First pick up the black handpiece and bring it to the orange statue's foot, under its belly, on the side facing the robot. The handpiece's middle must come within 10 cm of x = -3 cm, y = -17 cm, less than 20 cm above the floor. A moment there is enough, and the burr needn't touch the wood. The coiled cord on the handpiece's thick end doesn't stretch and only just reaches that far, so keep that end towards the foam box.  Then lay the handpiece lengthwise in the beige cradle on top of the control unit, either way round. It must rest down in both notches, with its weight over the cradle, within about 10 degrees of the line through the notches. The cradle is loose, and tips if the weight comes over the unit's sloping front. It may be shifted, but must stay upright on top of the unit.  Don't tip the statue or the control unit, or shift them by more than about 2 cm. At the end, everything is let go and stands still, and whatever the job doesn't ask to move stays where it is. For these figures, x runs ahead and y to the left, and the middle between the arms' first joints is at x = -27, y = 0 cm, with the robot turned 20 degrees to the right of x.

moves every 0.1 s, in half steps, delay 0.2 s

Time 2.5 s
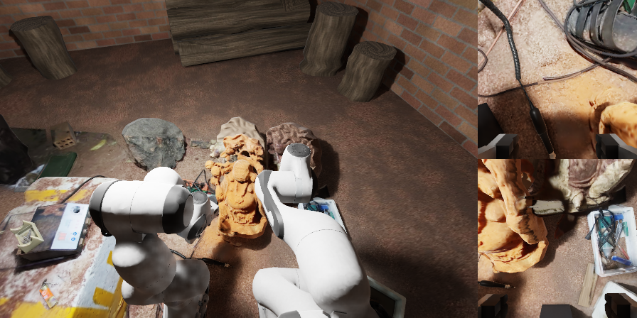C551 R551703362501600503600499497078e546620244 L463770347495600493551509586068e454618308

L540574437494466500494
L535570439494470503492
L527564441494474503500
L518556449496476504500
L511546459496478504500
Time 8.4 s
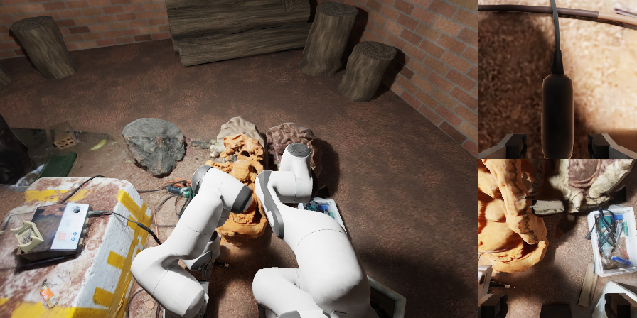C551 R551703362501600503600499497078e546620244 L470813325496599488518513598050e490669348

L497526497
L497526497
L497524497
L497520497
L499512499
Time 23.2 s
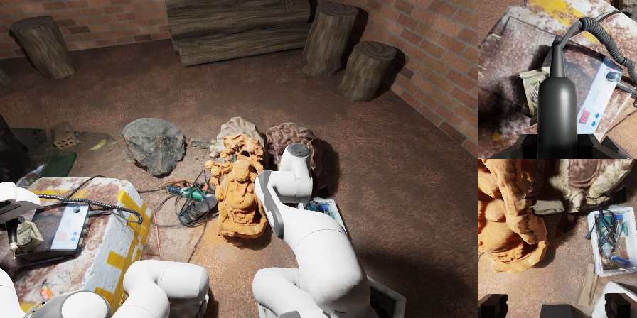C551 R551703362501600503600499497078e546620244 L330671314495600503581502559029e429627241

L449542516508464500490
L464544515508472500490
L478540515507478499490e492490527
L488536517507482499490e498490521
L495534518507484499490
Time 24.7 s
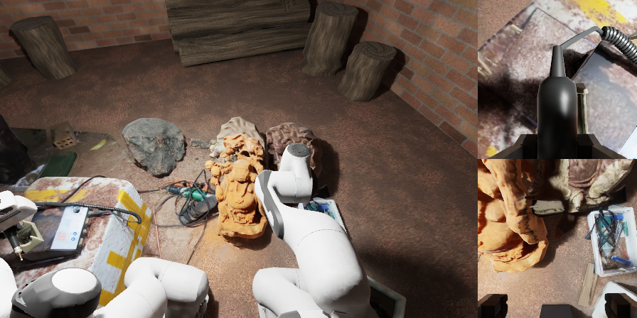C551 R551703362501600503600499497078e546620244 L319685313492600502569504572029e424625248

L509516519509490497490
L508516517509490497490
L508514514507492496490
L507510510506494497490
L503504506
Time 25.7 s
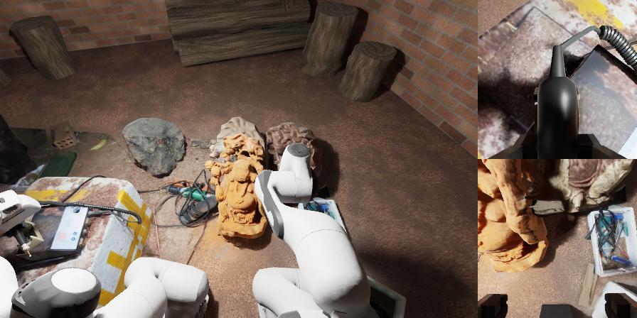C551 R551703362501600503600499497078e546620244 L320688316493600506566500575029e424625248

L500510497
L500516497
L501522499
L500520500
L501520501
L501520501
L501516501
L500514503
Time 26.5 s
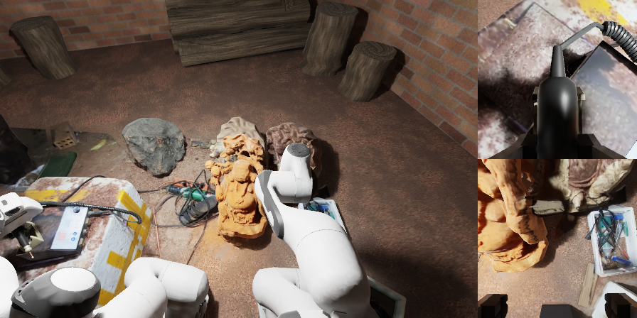C551 R551703362501600503600499497078e546620244 L320691315493600506565500576029e424625248

L500514503
L500510503
L500508503
L500508503
L499508501
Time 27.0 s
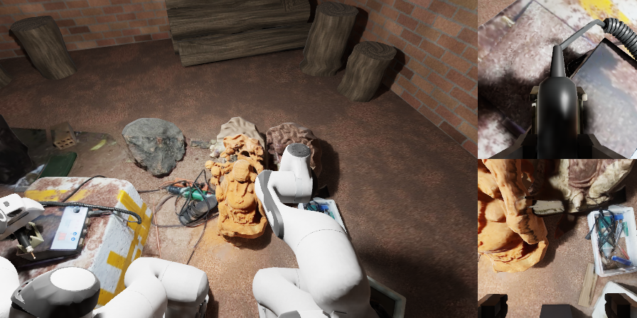C551 R551703362501600503600499497078e546620244 L320692315493600507565500576029e424625248

L499508501
L499506501
L500506500
L500504500
L500504500
L500504500
L500504500496508501490
L500504500497516500490
L500502500497530500490
L503502500499542499490
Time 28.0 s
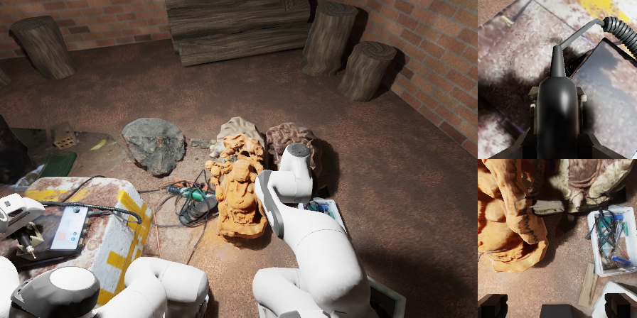C551 R551703362501600503600499497078e546620244 L320693316492600506566501575029e424625248

L503502500500550497490
L507502499502554496490
L510502499503556494490
L513502499504558493490
L513504499504556493490
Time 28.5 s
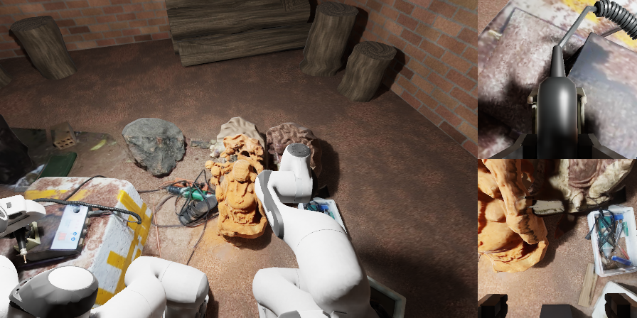C551 R551703362501600503600499497078e546620244 L319693316491600505581504559029e422625248

L513504496506554492490
L513506496506546492490
L514506495506542492490
L514506495504530493490
L513508493503522492490
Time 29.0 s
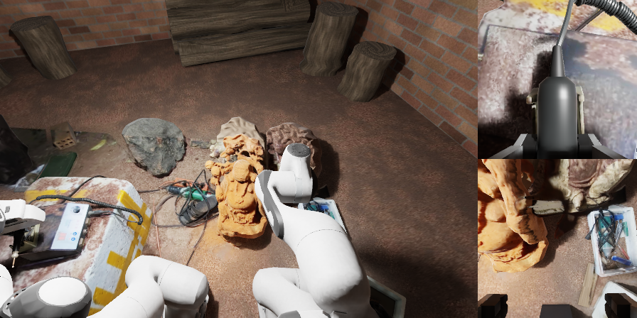C551 R551703362501600503600499497078e546620244 L319692317493600507594505533029e420628245

L513508493503516492490
L513508493503514492490
L513508493503512492490
L513508493503512492490
L513508493503512492490
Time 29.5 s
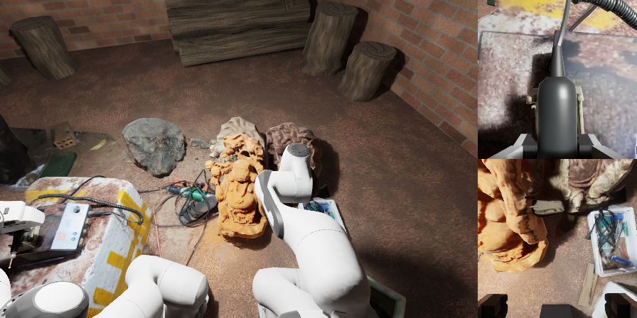C551 R551703362501600503600499497078e546620244 L319692317493600507596504529029e419629244

L513508493503512492490
L513510493503508492490
L513510493504502490490
L513512493504500490490
L513512493504496490490
L513512493504496490490
L513512493506496492490
L513510493506498492514
L513510493506500492500
L514510495506502492500
L513508496506502492492
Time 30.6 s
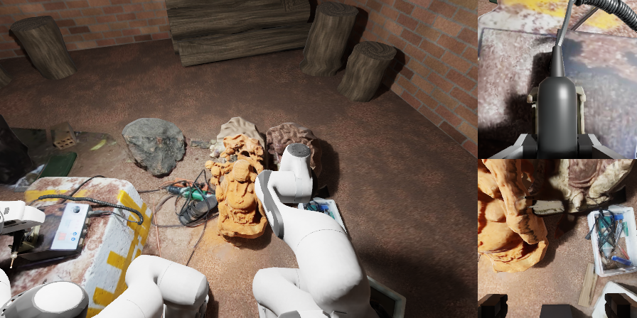C551 R551703362501600503600499497078e546620244 L319693316494600507595504532034e419629243

L513502499506502494487
L510496502504502496500
L507494502
L506494503
L503494503
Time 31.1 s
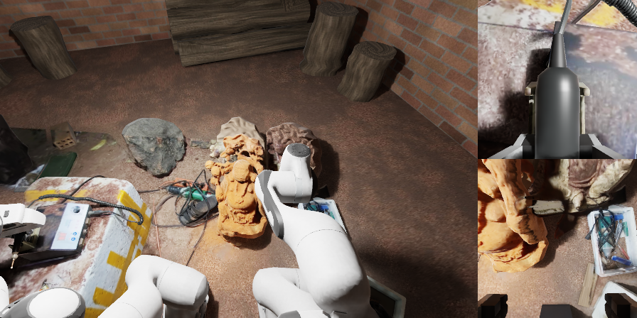C551 R551703362501600503600499497078e546620244 L320695315497600510595499532029e418631241

L500494503499500501525
L499496501499500501525
L499498499499500501514
L496500496
L496500496
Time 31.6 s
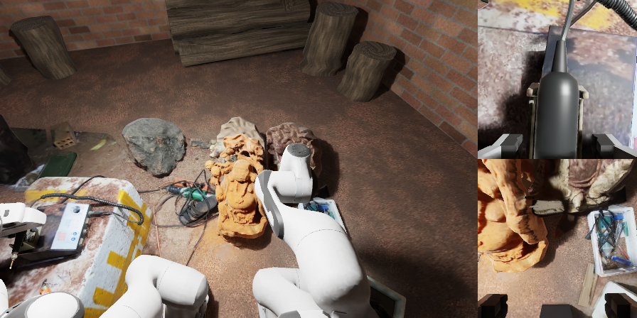C551 R551703362501600503600499497078e546620244 L321694316498599510595499531056e418632240

L496500496
L496500496
L496500496
L496482496499498501505
L496464496499498501505
L500428494499500501514
L504398493499500501511
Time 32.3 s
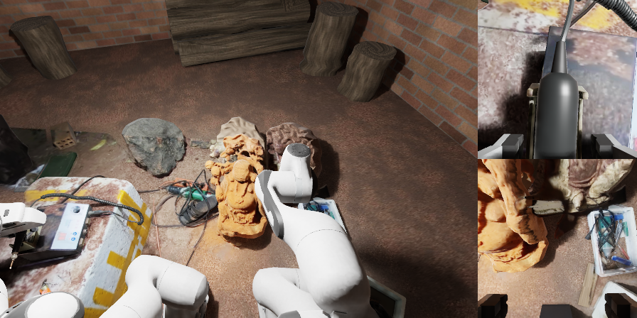C551 R551703362501600503600499497078e546620244 L321693316498599510595499531056e418632240

L526384486500500500511
L546382481
L564398477503500497507
L576412475506500494500
L567434480509500495505
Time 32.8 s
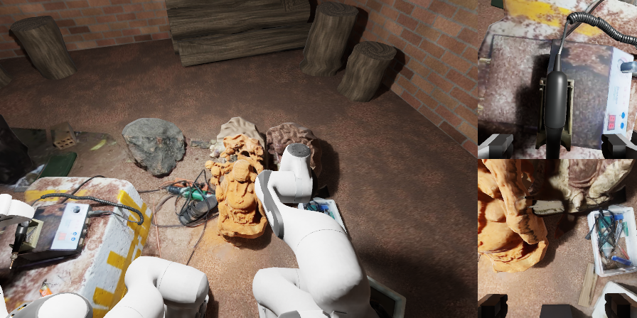C551 R551703362501600503600499497078e546620244 L323676313495600506595503532072e422630240

L560452487510500493500
L542476498510502493500
L532492505510502493500
L525504512510502493500
L522506515510502493500
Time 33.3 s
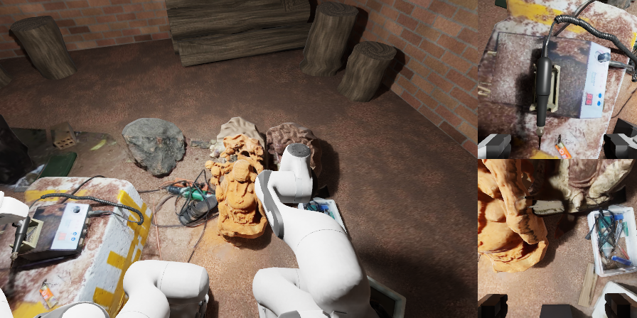C551 R551703362501600503600499497078e546620244 L331664308494600505595504532076e430629237

L522506515509502495500
L521506513509502495500
L518504510507502496500
L511502506506502497500
L504502504
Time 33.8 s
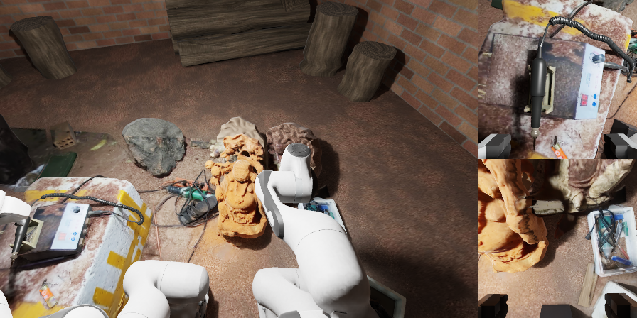C551 R551703362501600503600499497078e546620244 L333664309497600508595501532076e430630236

hold
hold
hold
hold
hold
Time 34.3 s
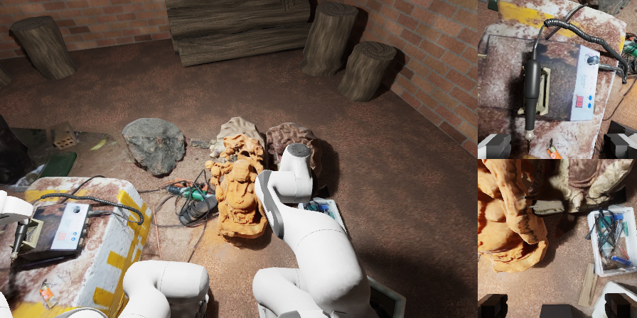C551 R551703362501600503600499497078e546620244 L334665310497599510595500531076e431630235

hold
hold
hold
hold
hold
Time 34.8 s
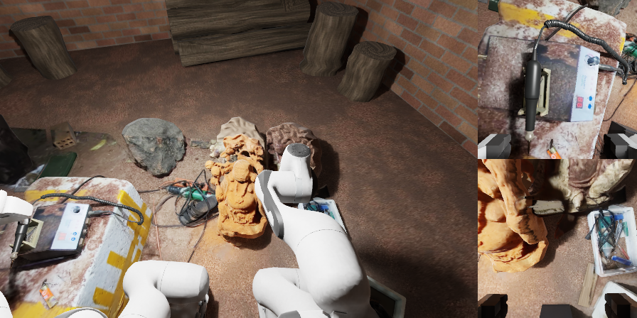C551 R551703362501600503600499497078e546620244 L334665310497599510595500531076e431630235

hold
hold
hold
hold
hold
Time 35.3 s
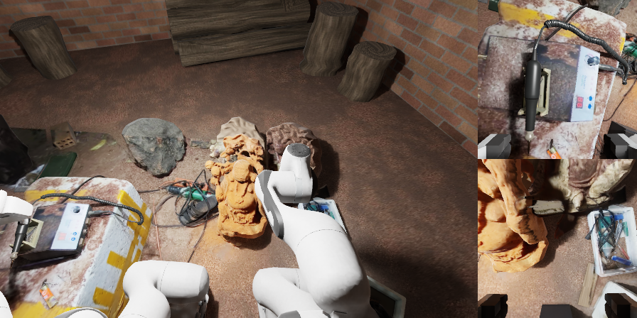C551 R551703362501600503600499497078e546620244 L334665310497599510595500531076e431630235

hold
hold
hold
hold
hold
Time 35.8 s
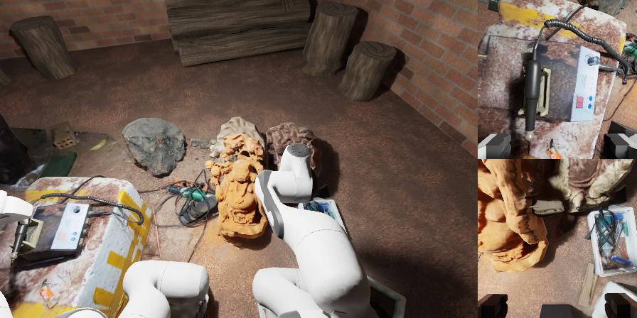C551 R551703362501600503600499497078e546620244 L334665310497599510595500532076e431630235

done
